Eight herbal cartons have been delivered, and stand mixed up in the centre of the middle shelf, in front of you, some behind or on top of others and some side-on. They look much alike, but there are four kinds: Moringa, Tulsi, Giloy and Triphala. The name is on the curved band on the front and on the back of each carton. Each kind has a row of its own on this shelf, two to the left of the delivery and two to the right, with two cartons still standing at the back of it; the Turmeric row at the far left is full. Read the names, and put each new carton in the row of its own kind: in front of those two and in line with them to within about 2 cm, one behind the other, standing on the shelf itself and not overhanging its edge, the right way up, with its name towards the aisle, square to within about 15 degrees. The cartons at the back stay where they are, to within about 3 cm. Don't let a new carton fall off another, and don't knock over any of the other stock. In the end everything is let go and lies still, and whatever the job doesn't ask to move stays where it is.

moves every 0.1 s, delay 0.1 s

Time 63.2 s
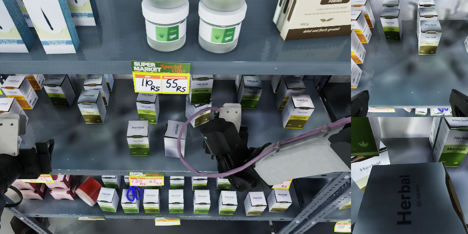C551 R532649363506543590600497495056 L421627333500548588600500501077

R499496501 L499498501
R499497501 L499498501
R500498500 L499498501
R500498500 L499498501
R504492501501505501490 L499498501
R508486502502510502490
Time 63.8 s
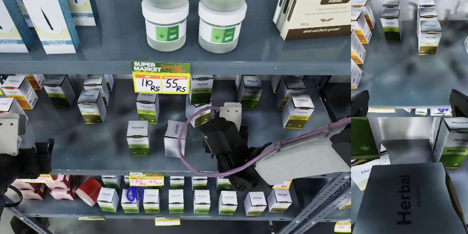C551 R532648363505542591600498495056 L420627333500548588600500501077

R517485502502517502490
R524484501503522502490
R534491498501526500490
R542498495500529498490
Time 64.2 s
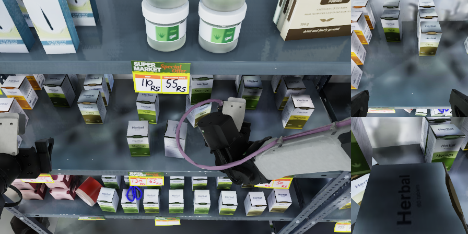C551 R536644364517541590598501481056 L420626333500548588600500501077

R546503493499531496490
R548506491498532495490
R547509489498531494490
R547512487497529493490
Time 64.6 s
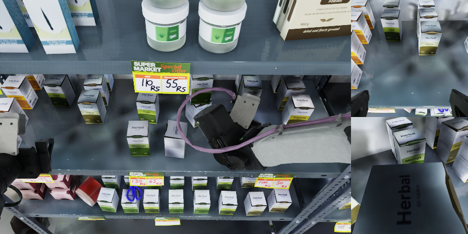C551 R547643365542542580588504452056 L420626333500548588600500501077

R545513485497526492490
R541511485498524492490
R534512486498520492490
R528514487498517492490
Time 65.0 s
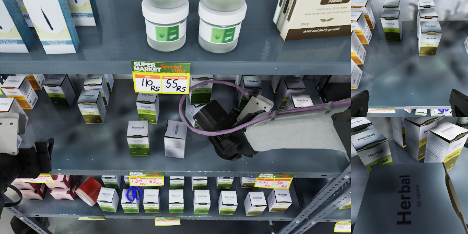C551 R556646364557544570577503436056 L420626333500547588600500501077

R522519487498511491490
R517521489499507491490
R514520490499504491490
R513519490499503491490
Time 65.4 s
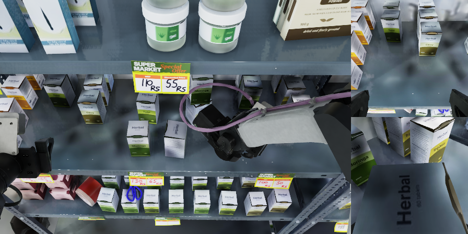C551 R559652362562544565572503430056 L420626333500547588600500501077

R512514491499502491490
R511512493499502491490
R511511493499502491490
R511513493499502491490
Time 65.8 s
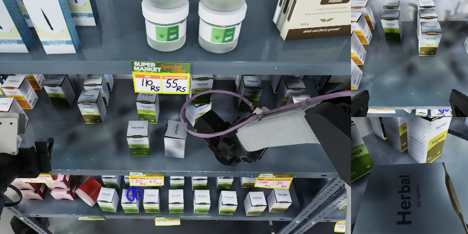C551 R559655362561544565571504430056 L420626333500547588600500501077

R511512492498502490490
R509507492498501491490
R506504492496500492490
R506504492496500493490
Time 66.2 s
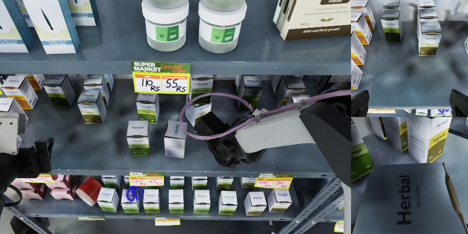C551 R559655362562543566571505430056 L420626333500547588600500501077

R506504492496500493490
R507505492496501493490
R507505492496501493490
R507504492496501492490
R507504492496501492490
R507504492496501492490
R508504493496501493490
R507504493496501493490
R507504493496501493490
R506504494496500493490
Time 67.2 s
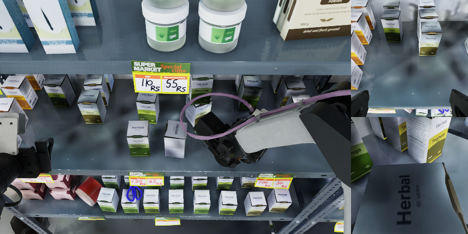C551 R560655362562543565571504430056 L420626333499547588600500501077

R506504494497500493490
R506504495497500493490
R506504494496501493490
R506504494496501493490
R506504494496500493490
R506504495497500494490
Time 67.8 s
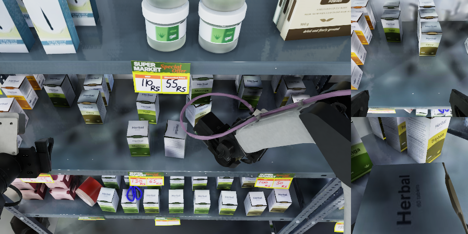C551 R560655362562543565571504430056 L420626333499547588600500501077

R506504494497500494490
R506504494497500493490
R506504494496500493490
R507504494496500493490
R507504494496500493490
R506504494497500493490
R506504494497500493490
R506504494497500493490
R510504491496500493490
R513504488496500493490
R512504488497500494490
R509504489496500495490
R507504491495500495531
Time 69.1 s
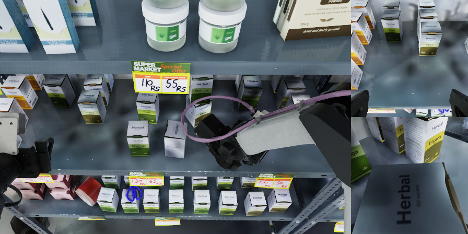C551 R561655361563540566571504429061 L420626333499547588600500501077

R507504491495500496531
R507504491495500496521
R506504492495500496500
R505503493496500496500
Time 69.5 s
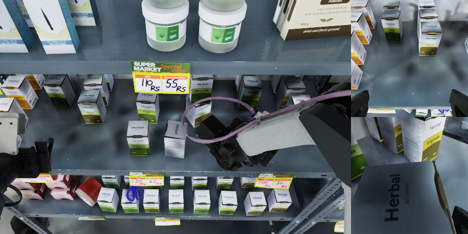C551 R561655361564541566571503429086 L420626333499547588600500501077

R505503494496500497500
R495502491495496499500
R486501489493491501500
R483500484492487502500
R481498483492485504500
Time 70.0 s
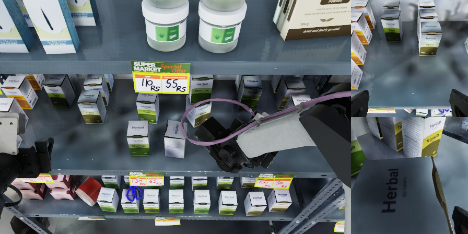C551 R559656358561542567574500433086 L420626333499547588600500501077

R483498484493484504500
R483500485493483503500
R484501486492482503500
R484501487492480503500
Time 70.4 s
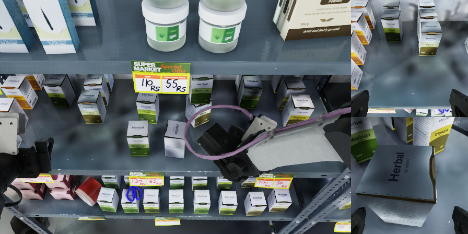C551 R556654353549547573583500444086 L420626333499547588600500501077

R488499490491480504500
R492500493491480504500
R494500496490479504500
R496501497490478504500
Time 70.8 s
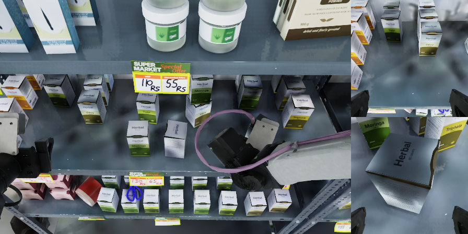C551 R555653350533555577592500461086 L420626333499547588600500501077

R499501498490477503500
R498501498490475503500
R497502499490473502500
R498502499491472502500
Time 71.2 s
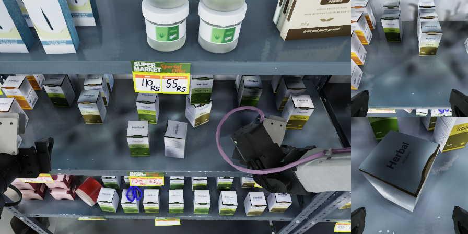C551 R559652350518562576598499478086 L420626333499547588600500501077

R498502499492470501500
R499502499493468501500
R498501499494467501500
R498501498496466501500
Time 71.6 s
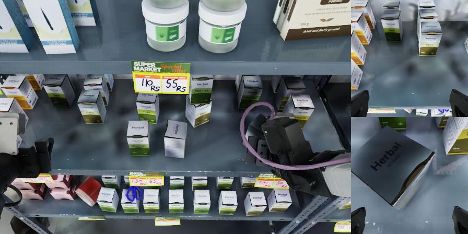C551 R564653350504567574600498496086 L420626333499547588600500501077

R496502496496466501500
R495503494497467501500
R492502494498470501500
R492503493498473502500
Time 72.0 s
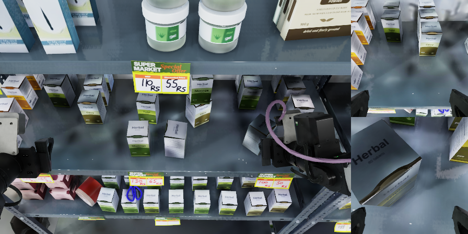C551 R569653350488570570598498519086 L420626333499547588600500501077

R490502494498477502500
R491501495499480502500
R489500496499485502500
R488499497500489503500
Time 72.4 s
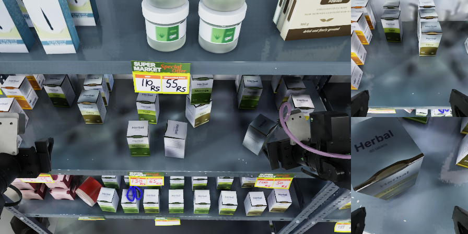C551 R570654349478571567594497533086 L420626333499547588600500501077

R488499498499491503500
R490499499500493503500
R491499499499494503500
R492499499500495503500
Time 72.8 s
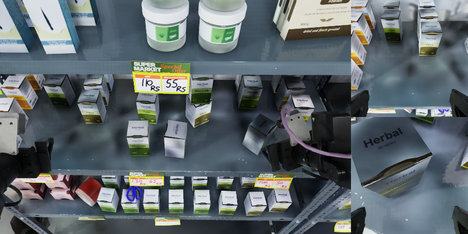C551 R569654349476571566593497536086 L420626333499547588600500501077

R492499499500496503500
R492499500500496503500
R492498500500496503500
R492499500500496503500
R492499500499496503500
R492499500500496503500
R492498500500496503500
R492498500500496503500
R493499500500496503500
R493499500500496503500
R492498500500496503500
R492498500500496503500
R492499500500496503500
R492499499499496503500
R492498500500496503500
R492499500500496503500
R492498500500496503500
R493499500500496503500
R493498500500496503500
R490497506501492504500
R487495511503488505500
R484494516505483505500
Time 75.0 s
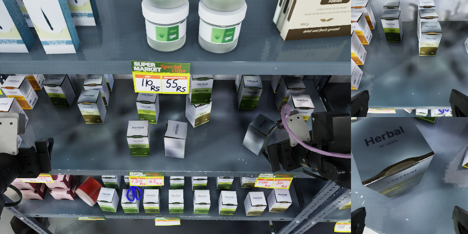C551 R569656350474572564592498539086 L420626333499547588600500501077

R482490520507479506500
R479488521509476506500
R477488521509474507500
R475490519510474507500
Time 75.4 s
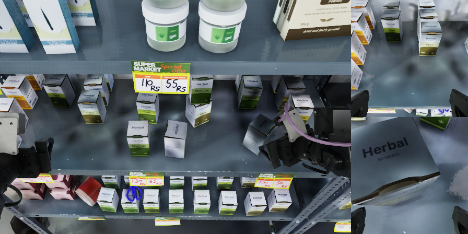C551 R566656355462569561585500553086 L420626333499547588600500501077

R474491518509475507500
R475491516509478507500
R477491514509480507500
R479490512508484507500
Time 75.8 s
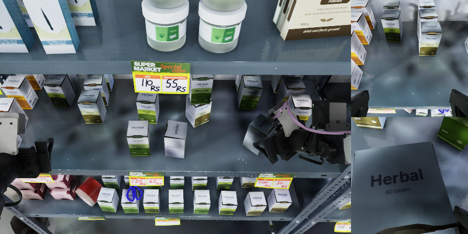C551 R562656359450565557575499566086 L420626333499547588600500501077

R481492510507486507500
R484493504504490506464
R487494499502493505464
R489494497501494505477
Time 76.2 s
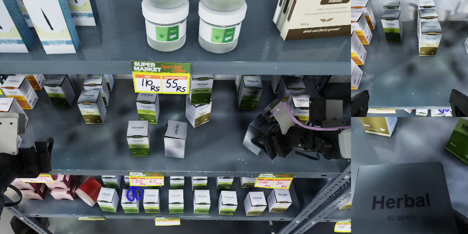C551 R560656361446563556572499570056 L420626333499547588600500501077

R491494497501495504491
R491494498501495504491
R491494498501495504491
R491494498502495504490
R491485499503495504490
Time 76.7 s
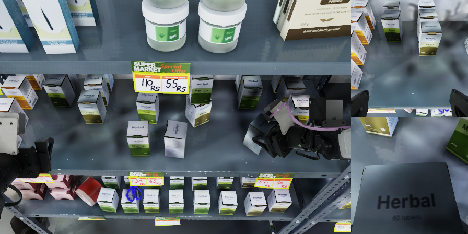C551 R560656361446563556572499570056 L420626333499547588600500501077

R491476499504495504490
R491475494503495504490
R491476492503495504490
R491482490502495504490
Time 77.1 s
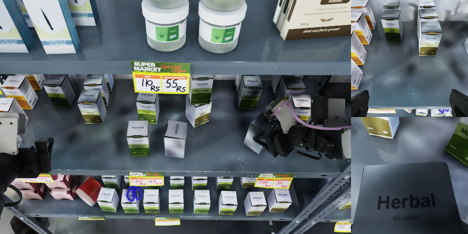C551 R560652360446562557572499570056 L420626333499547588600500501077

R491489490500495504490
R491493488499495504490
R491495486499495504490
R491494488500495504490
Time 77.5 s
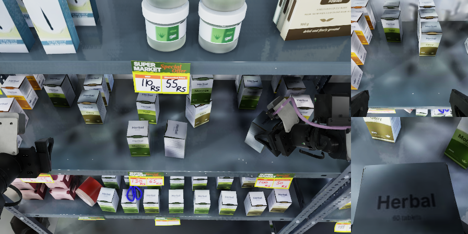C551 R560651358446563556572499570056 L420626333499547588600500501077

R491494493501495504490
R491494498502495504490
R491494499502495504490
R491494499502495504490
R491493499502495504490
R491493499502495504490
R491493499502495504490
R491494499502495504490
R491493499502495504490
R491494499502496504490
R491494499502496504490
R492494499502496504490
R492494499502496504490
R492494499502496504490
R491494499502496504490
R492494499502496504490
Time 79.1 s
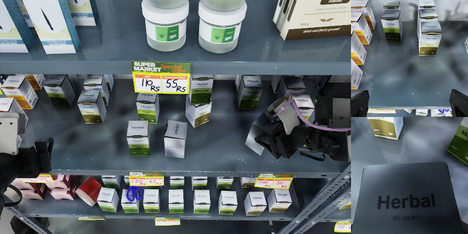C551 R560651357445562556571500570056 L420626333499547588600500501077

R493495499502496503490
R493495499501496503490
R494495499501497503490
R494496499501497503490
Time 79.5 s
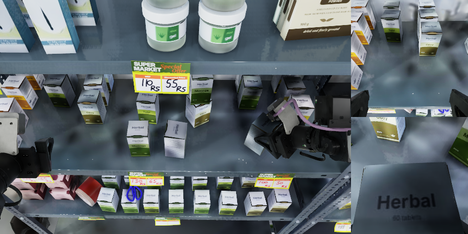C551 R559651357444562555571501571056 L420626333499547588600500501077

R494496499501497502490
R495496499501497502490
R495496500501497502490
R495496500501497502490
R495496500501497502490
R495496499501497502490
R495496500501497502490
R495496500501498502490
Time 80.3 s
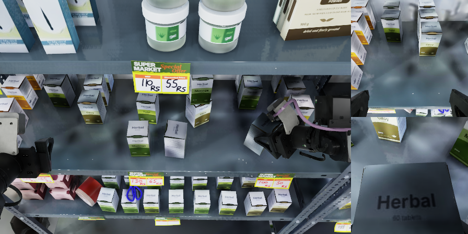C551 R559651357443561555570501571056 L420626333499547588600500501077

R496496500501498502490
R496496500
R505493502503504501490
R513490504504509501490
R523490505504516501490
R530490505504521501490
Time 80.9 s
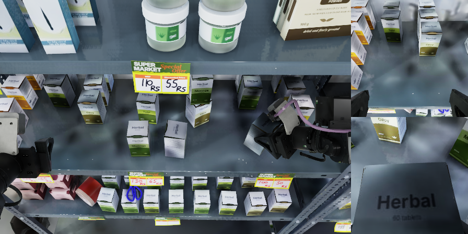C551 R560650356445560558573500569056 L420626333499547588600500501077

R536491506503525501490
R539492507503527501490
R541492507502529501490
R542492507503530501490
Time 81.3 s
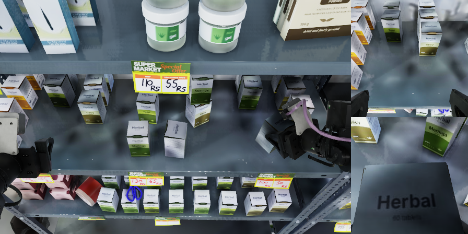C551 R570649357460560569586500550056 L420626333499547588600500501077

R542493507503530501490
R543493507503531501490
R542497507502530500490
R540500507501528500490
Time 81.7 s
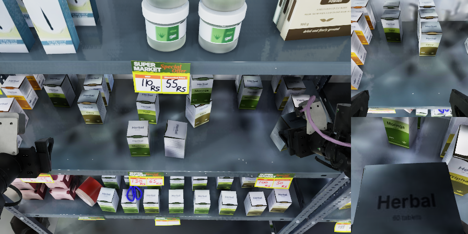C551 R582649359481561577597500524056 L420626333499547588600500501077

R537504508501526500490
R534507509501523500490
R527514508501519500490
R522516506502515500490
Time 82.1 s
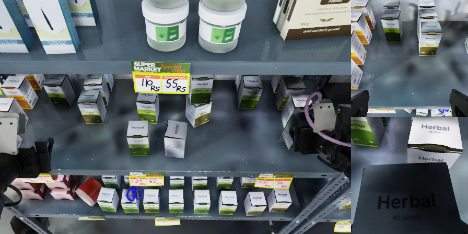C551 R589653360495563578600500507056 L420626333499547588600500501077

R516509505504511500490
R512507504504508500490
R510505505505506499490
R508509503504505499490
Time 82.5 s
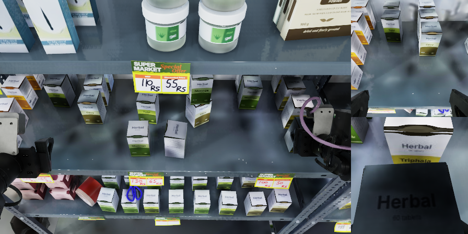C551 R590656362498562579600500502056 L420626333499547588600500501077

R507509500502504499490
R506513497500504500490
R506516495498504500490
R505518494497504500490
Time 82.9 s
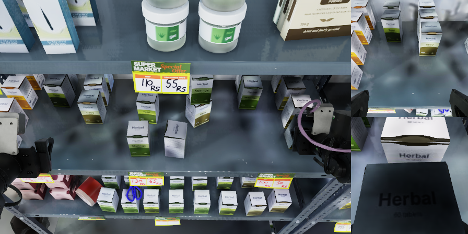C551 R591656364499557582600499501056 L420626333499547588600500501077

R503516493496503501490
R500514492495501501490
R499514491494501501490
R500514491494501501490
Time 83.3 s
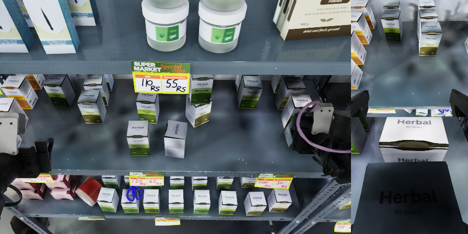C551 R591656365500556583600499501056 L420626333499547588600500501077

R501514491494502501490
R502514491494502501490
R501514491494502501490
R502514491494502501490
R501514491494502501490
R502514491494502501490
R502514491494502501490
R502514491494502501490
R501514491494502501490
R501514491494502501490
R501514491494502501490
R502514491494502501490
R502514491494502501490
R502514491494502501490
R501514491494502501490
R501514491494502501490
R501513491494501501490
R501513491494501501490
R501513491494501501490
R500514492494501501490
R500514491494501501490
R500513492494501501490
R500513491494501501490
R500514487494501501490
R500514483494501501490
R500514483494501501490
R500514483494501501490
R500514486494501501523
R500514487494501501523
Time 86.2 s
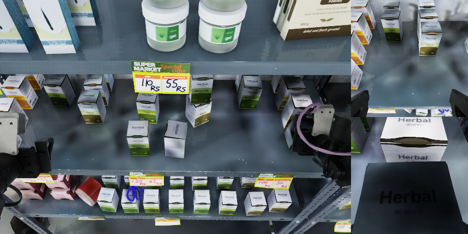C551 R591657363500556583600499501062 L420626333499547588600500501077

R501512489494501501516
R502501498
R502495503
R502493504503501499500
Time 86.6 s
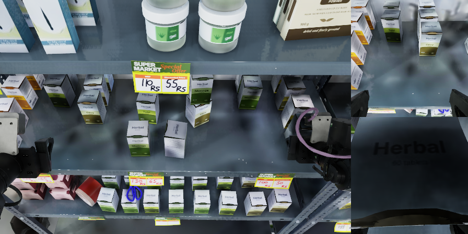C551 R591662359499563578600500501077 L420626333499547588600500501077

R502488499503501500500
R501484493502501500500
R501478485
R501473480504500500500
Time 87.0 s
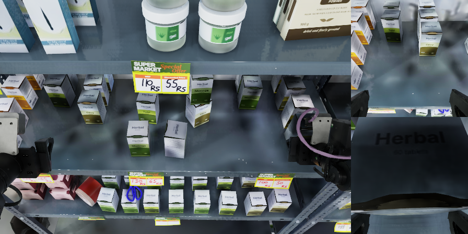C551 R590660356499563577600500501077 L420626333499547588600500501077

R500476477503501500500
R498481476501502499500
R488487478500502499509
R481491480499503499509
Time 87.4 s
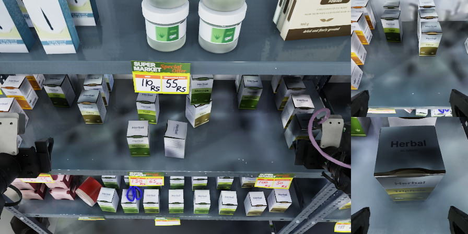C551 R590652349500561579600500500082 L420626333499547588600500501077

R467489488500501500505
R461484496
R454488500500503499500
R449489504500504499500
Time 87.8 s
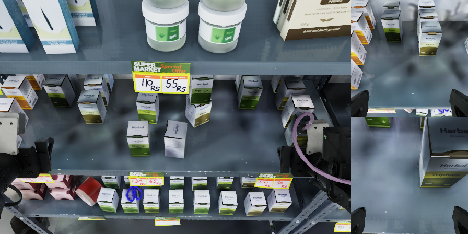C551 R575652344495565576600499507086 L420626333499547588600500501077

R447486506502505499500
R447484507504506499500
R446480507507507500500
R445479507509508501500
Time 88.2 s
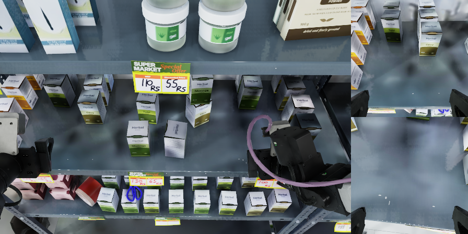C551 R551652342494567574599496512086 L420626333499547588600500501077

R443480506509508502500
R443480505510508503500
R442480504511508503500
R442480503511508503500
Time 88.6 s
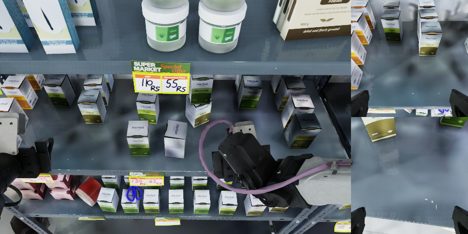C551 R530650340494564576599495513086 L420626333499547588600500501077

R442481503512508503500
R443482503512508503500
R443483504513507503500
R442484504513507502500
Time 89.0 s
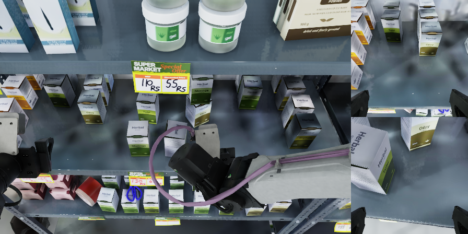C551 R509649339494559581599495511086 L420626333499547588600500501077

R442484505513507502500
R443484505513507502500
R449485506513506501500
R453486507513506501500
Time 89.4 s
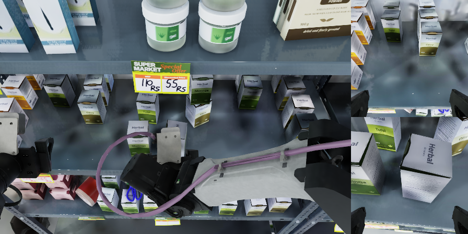C551 R488648339495552586600496508086 L420626333499547588600500501077

R461486508512505500500
R466486508511505501500
R475485507509504501500
R480485506508504501500
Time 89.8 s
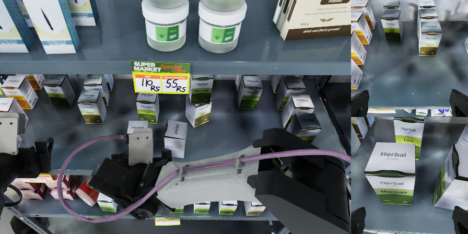C551 R478648341495547588600497507086 L420626333499547588600500501077

R489487504507503500500
R494489502506503500500
R498491501505502500500
R498491501505502500500
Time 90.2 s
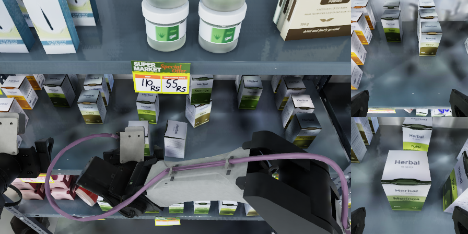C551 R475647342496545589600497506086 L420626333499547588600500501077

R497491501505502501500
R498490501505502501500
R497491501504502501500
R497491501504502501500
R497491501505502501500
R497491501505502501500
